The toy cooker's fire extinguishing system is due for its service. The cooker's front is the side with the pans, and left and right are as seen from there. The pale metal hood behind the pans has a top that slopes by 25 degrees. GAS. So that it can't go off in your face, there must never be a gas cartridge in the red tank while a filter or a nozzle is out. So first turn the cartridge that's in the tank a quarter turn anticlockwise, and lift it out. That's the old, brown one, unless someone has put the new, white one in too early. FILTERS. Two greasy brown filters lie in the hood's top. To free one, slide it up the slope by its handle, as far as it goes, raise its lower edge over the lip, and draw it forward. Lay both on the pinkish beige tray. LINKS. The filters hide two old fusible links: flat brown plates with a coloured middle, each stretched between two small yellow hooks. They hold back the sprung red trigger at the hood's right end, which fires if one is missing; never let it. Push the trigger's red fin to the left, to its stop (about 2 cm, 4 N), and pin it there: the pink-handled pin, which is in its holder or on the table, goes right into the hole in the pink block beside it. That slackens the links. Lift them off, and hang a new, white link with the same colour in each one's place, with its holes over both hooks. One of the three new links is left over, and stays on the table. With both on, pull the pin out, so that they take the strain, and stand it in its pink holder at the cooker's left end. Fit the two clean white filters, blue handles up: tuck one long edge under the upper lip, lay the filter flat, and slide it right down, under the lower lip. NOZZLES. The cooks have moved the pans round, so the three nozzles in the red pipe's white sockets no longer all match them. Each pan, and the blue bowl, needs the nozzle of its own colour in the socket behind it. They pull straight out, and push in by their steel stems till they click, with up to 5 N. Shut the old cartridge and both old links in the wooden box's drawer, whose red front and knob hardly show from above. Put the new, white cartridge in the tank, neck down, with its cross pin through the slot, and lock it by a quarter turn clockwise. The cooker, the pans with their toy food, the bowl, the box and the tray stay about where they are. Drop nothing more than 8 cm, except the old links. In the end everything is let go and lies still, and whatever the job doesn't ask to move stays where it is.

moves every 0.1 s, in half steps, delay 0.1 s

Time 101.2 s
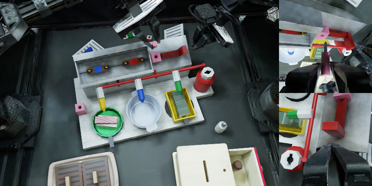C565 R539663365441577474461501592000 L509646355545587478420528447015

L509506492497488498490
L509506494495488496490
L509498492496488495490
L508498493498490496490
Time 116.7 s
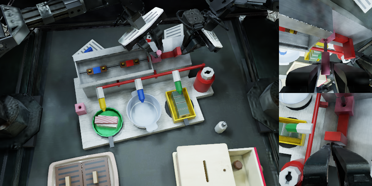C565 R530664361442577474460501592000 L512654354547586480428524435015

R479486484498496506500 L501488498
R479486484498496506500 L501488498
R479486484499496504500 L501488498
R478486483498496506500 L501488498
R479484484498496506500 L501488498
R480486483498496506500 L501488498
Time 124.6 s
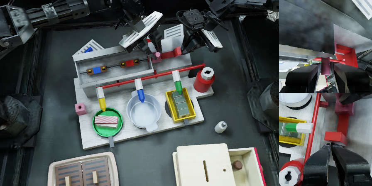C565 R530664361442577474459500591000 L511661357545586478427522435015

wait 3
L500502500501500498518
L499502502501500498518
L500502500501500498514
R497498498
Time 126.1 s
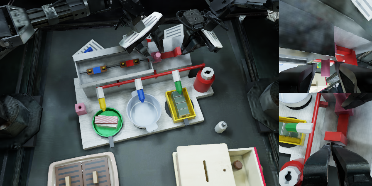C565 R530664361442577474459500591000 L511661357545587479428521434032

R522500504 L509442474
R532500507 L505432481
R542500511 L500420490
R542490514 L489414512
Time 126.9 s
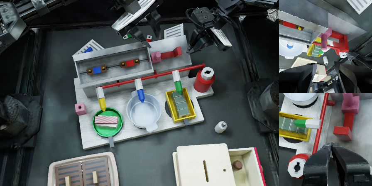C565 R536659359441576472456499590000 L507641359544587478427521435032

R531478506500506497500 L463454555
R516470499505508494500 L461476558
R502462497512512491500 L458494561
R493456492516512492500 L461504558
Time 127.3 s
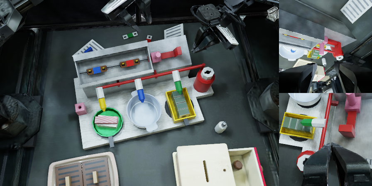C565 R537653355444579476460499591000 L499638371545587479427522435032

R470458490519510492534 L463520549
R452462494521512489534 L467534540
R439464491523512490525 L471540538
R456478502518510493507 L482526524
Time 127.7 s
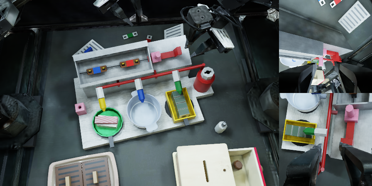C565 R529647350448584486463492593034 L493643379546587479427523435032

R452484507518510493500 L487524518
R443484512520514490500 L490526513
R429482501523514490500 L490530513
R448486506519508495500 L493520512
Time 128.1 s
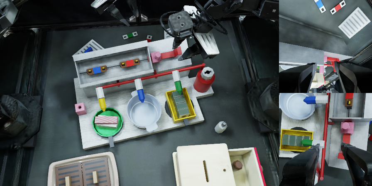C565 R520645347452588496468487594034 L491647381546586479427523435032

R448492513520510493500 L498512506
R438494518522514491500 L500508500
R425494513523514490500 L501508498
R448494516518510493500 L500508500
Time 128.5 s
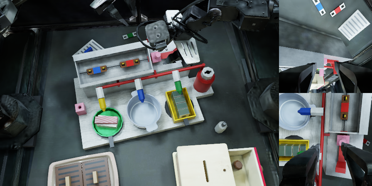C565 R509645345458590507471479593034 L490647382546586480428523435032

R447504523519512495500 L501506498
R437510530520514493500 L503506500
R427516527524514491500 L503504500
R449508527519512495500 L500506500
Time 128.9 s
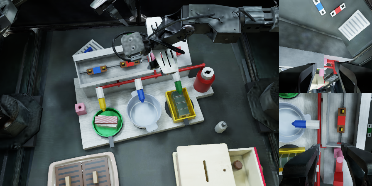C565 R498649344464592517473472592034 L490647382546586479428523435032

R463512535518512496500 L503506500
R468518546517514498500 L501504498
R468522546515512496500 L503506500
R473516542515510496500 L502504501
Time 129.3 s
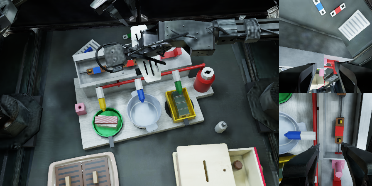C565 R492654345469592525475466591034 L490647382546586479428523435032

R480510540514510498500 L501506498
R487500538512510501500 L503504500
R491496538509508502500 L501506498
R494496541509508502500 L501506498
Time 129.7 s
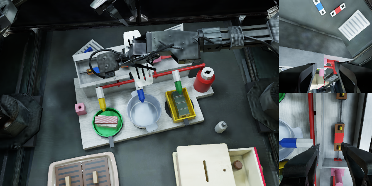C565 R489658346472591530476463590034 L490647382546586479428523435032

R497496540509508502500 L501506498
R494496541509508502500 L503506500
R495498539509508502500 L501506498
R495496539508508503500 L501506498
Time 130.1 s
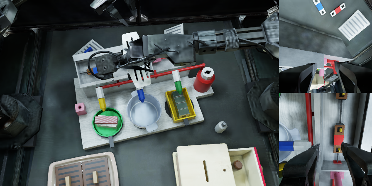C565 R488661347474591532476461589034 L490647382546586479428523435032

R498488536506508505500 L503504500
R497484533506506505500 L502504501
R499484534506506505500 L503506500
R500484533505506504500 L503506500
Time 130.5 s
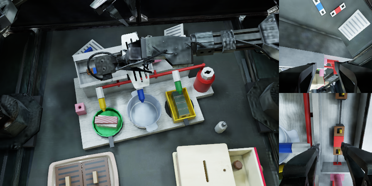C565 R488662348474591533477461589034 L490647382546586479428523435032

R500482533505506504500 L501506498
R500484533505506504500 L501506498
R500484533505506504500 L500506500
R500482533506506505500 L501506498
R500482533506506505500 L502504501
R499482532504506505500 L501506498
R499482532504506505500 L501504498
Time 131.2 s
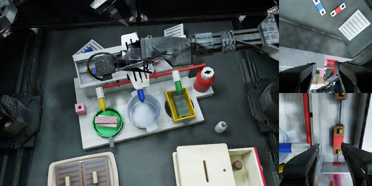C565 R488662348474591534477460589034 L490648382546586479428523435032

R501484531504506505500
R500482533505506504500 L500504500
R502482534505506504500
R500480533505506504500
R502482534505506504500 L501504498
R500480533504506505500 L500504500
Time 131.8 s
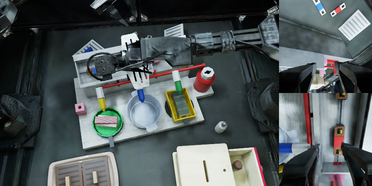C565 R488662348475591534477460589034 L490648382546586479428523435032

R499482534504506505500
R500482533505506504500
R501480536506506505500
R501480536506506505500
R499480534504506505500
R500482533505506504500
R500482533504506505500
R499480534504506505500
R500480533504506505500
R502482534505506504500
R502482534505506504500
R500482533506506505500
R499480534506506505500
R501480536506506505500
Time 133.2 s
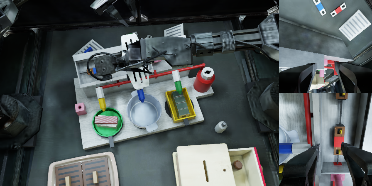C565 R488662348474590534477460589034 L490648382546586479428522435032

R500482533504506505500
R500482533504506505500
R500482533505506504500
R502482534505506504500
R502482534505506504500
R502482534505506504500
R502482534505506504500
R502484534505506504500
R504486538505506504500
R502484537505506504500
R505486536505506504500
R505486536505506504500
R505486536505506504500
R505486536505506504500
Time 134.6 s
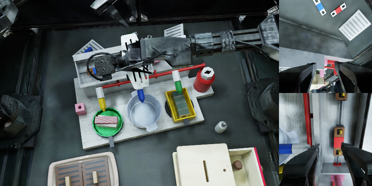C565 R487662348474590534477460589034 L490648382546586479428522435032

R505486536505506504500
R506486535505506504500
R507486538504506501500
R507486538504506501500
R506486535505506504500
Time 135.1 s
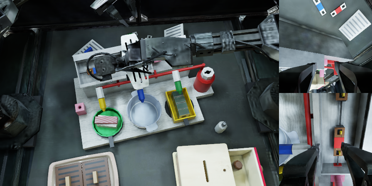C565 R488662348474591534477460589034 L490648382546586479428522435032

R505486536505506504500
R505484536505506504500
R507484538506506502500
R508486536504506501500
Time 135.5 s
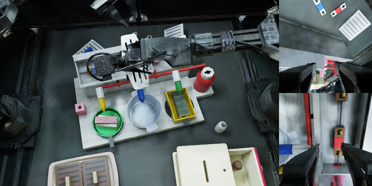C565 R487662348474590534477460589034 L490648382546586479428522435032

R507486538506506502500
R500500500500500500500
R500500500
R500494510
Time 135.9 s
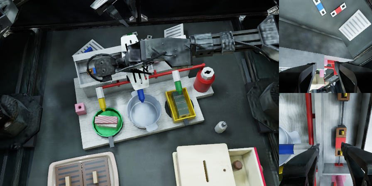C565 R487664345474591532475462589034 L490648382546586479428522435032

R502490527
R502488534506506502500
R503488535506506502500
R502488537505506504500
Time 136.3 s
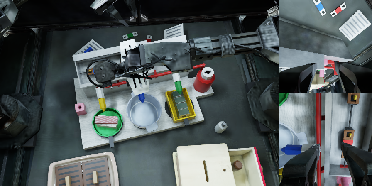C565 R487664343474591532474462589034 L490648382546586479428522435032

R502486537505506504500
R502486537503506502500
R503488535504506501500
R503488535506506502500
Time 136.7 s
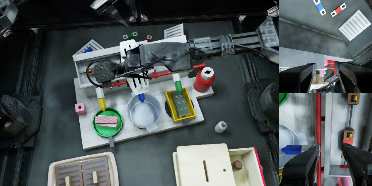C565 R487664343475592531474463589034 L490648382546586479428522435032

R501484536505506504500
R501484536505504504500
R501484536505506504500
R502466547506508505500
R503450555506508505500
R503446565510510507500
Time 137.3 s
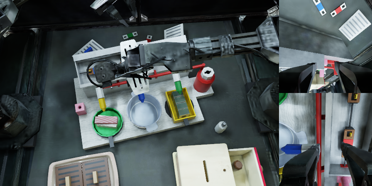C565 R488663344475592532474462589034 L490648382546586479428522435032

R506454572508512509500
R505458566508510509500
R504458564508510509500
R505458559508510509500
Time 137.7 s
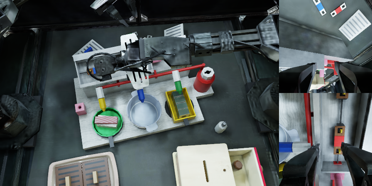C565 R488662348476591534477460589034 L490648382546586479428522435032

R505458559508508509500
R506460558508508509500
R505468554506508509500
R505478546507508508500
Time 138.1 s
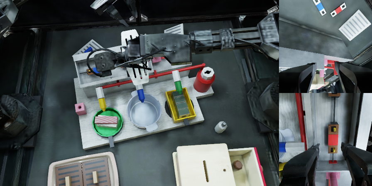C565 R488661351475590536478459589034 L490648382546586479428522435032

R507484543505508506500
R509484542506508505500
R510480540505506504500
R510480540505506504500
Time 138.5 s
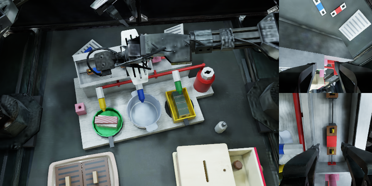C565 R488661351474590536479458588034 L490648382546586479428523435032

R510480540505506504500
R511480538505508504500
R510478540505508504500
R510480540505506504500
R510478540505506504500
R510478540505506504500
R510478540505508504500
R510478540505508504500
R510478540506506505500
R510478540506506505500
R508478539504506505500
R508474539504508505500
R500500500500500500500
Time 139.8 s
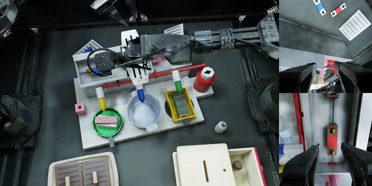C565 R488662351474590535478459589034 L490648382546586479428523435032

R500500500
R500496507
R503490522
R503488532503506502500
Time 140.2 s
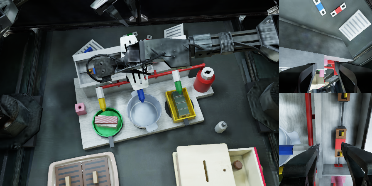C565 R487663347474591534476460589034 L490648382546586479428523435032

R503488535503506502500
R505488536504506501500
R504486538506506502500
R503486535506506502500
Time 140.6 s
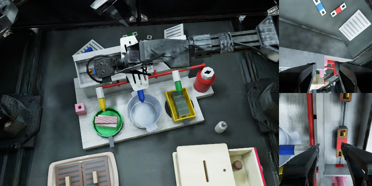C565 R487664347475591533476461589034 L490648382546586479428523435032

R502484537505506504500
R504484538505506504500
R502484537505506504500
R502476547506508505500
R505470559508510506500
R506464565508510509500
R507456573510512510500
R506472572508512509500
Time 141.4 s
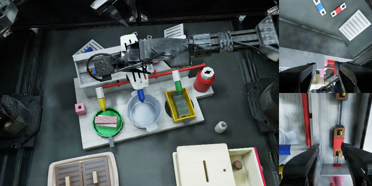C565 R487663350475590535477459588034 L490648382546586479428523435032

R503488565507510508500
R502506560505508506500
R505518559505508504500
R506520558505508504500
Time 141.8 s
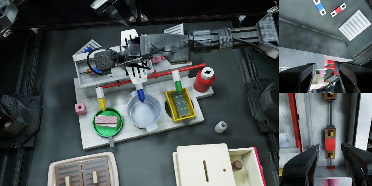C565 R486665354472589536479458588034 L490648382546586479428523435032

R508522556504508501500
R508508549504508501466
R509500544504508501466
R510494543504506501480
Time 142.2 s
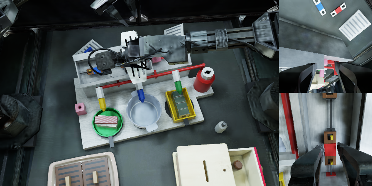C565 R486668355472589536480458588020 L490648382546586479428523435032

R511494541504506501482
R510492540506506502482
R510492540506506502482
R511494541504506501490
R510492543504508501490
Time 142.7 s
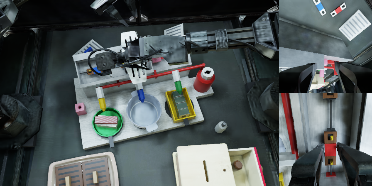C565 R486668355472589536479457588020 L490648382546586479428523435032

R511494541504508501490
R510492543504508501490
R510492543503508502490
R510494543504508501490
R511488538504508501490 L500512507506506505500
R511482536504508501490 L500522513515510506500
R513478535504508501490 L502538517523518510500
R511474531503508502490 L505546519529524512500
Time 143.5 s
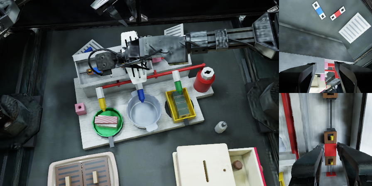C565 R486668355473589537479458588020 L490652384540590484422525442032

R509466527505506504490 L507550523532526514508
R509458527505506504490 L506550525534526515508
R510444523505506504490 L504550528534528515500
R514436518505506504490 L505548529532528514500
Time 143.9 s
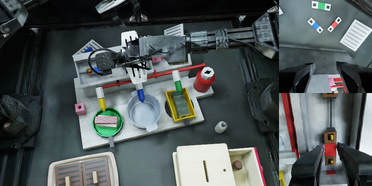C565 R487666355474589537479458588020 L490662389530595496412526461040

R520422503502504507490 L505548529531530516500
R526408489504502511490 L505546529531530516500
R533412477505498514490 L505536526528526513500
R545426471503498512490 L507530523524524511500
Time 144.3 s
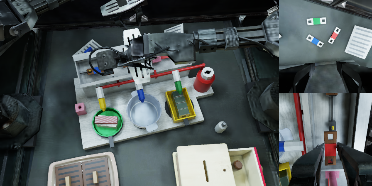C565 R490657348471589536479458588020 L490669393522597506405523478040

R553440470503498512490 L506526522520522510500
R542454491504502508490 L505518514515516506500
R544464488504502508490 L506516515515516506500
R552470484503502510490 L507520518517518508500
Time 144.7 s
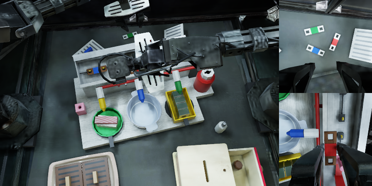C565 R498651338467588534477458588020 L491673397518597514402520492040

R558468474503498512490 L507526518517520510500
R542472484503500510490 L505518514514514508500
R544480485503500510490 L506514515514516508500
R550484483502500511490 L507516518516520509500
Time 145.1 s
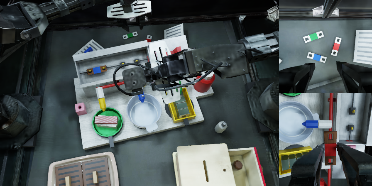C565 R505649330463587532476458587020 L491676399515597519401515501040

R558484474502498511490 L509520522518522509500
R542484487503498510490 L509512514514516505500
R542490487501498508490 L511510516514516505500
R548494483501500508490 L510512517514516508500
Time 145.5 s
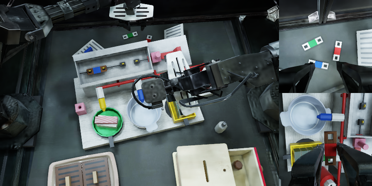C565 R513649322458586529474458587020 L492680402513596525401510512040

R556496472500498510490 L514514518516520509500
R540494483501498508490 L512506514514516505500
R540498487501498508490 L510504507509512504500
R545500484500498510490 L507500508508510503500
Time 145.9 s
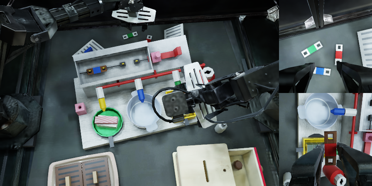C565 R522649314454585525472460587020 L493682404511595530402505521040

R553504470500496510490 L507502508509510504500
R538502483501496508490 L508500506508508503500
R536504485501496508490 L508498503504504501500
R540506483498498509490 L506494502
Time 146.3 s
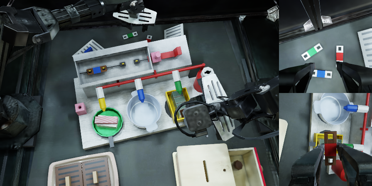C565 R530650306450584520470461587020 L494683405510594532403502524040

R549510469497496510490 L504494501
R535508481500496507490 L504494501
R533508483500496507490 L504494501
R539512482498498509490 L504494501
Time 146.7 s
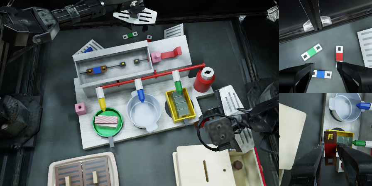C565 R539652298447583515467463587020 L494683405510594532403502524040

R547516468497494510490 L504496501
R533512480500496507490 L504496501
R529512482500496507490 L502496501
R534516478497496508490
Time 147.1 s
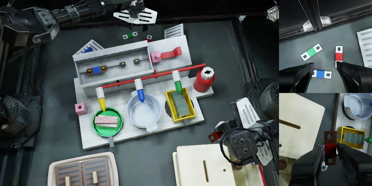C565 R548655288443582508463466587020 L494683405510594532403502524040

R544520468496494509490 L503496500
R529516479497496508490
R526516479497494508490
R530522477497494508490 L503496500
